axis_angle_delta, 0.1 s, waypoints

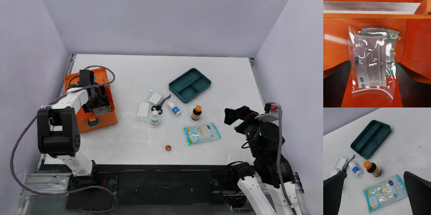R 205 -280 267, 98 -1 -19, -8 -90 -42, 86. L 349 318 73, 43 4 -90, 31 -94 10, 69. Camera -185 39 940, 52 -3 -85, -1 -100 3

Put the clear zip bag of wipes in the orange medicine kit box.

right position: 0.0 0.0 0.0
left position: 0.3 -0.6 -2.6; rotation: -0.68 -0.73 0.02 1.5; gripper: 5.8
